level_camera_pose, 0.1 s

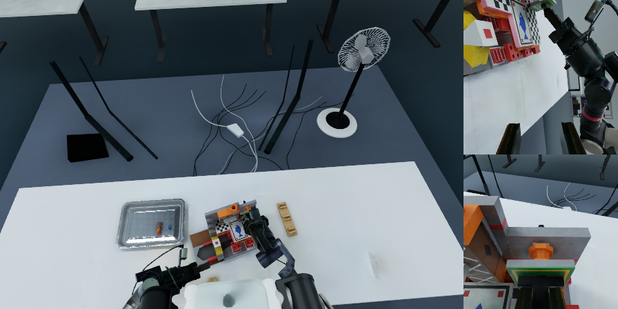R 76 1261 508, -29 49 82, 94 -1 34, 14. L -132 1220 272, 84 35 41, 41 -91 -5, 36. Camera 1426, -1 82 57, 100 2 0
R519815377471549582594499534014 L467805318584535541541409495036

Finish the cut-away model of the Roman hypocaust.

R519815377471549582594499534000
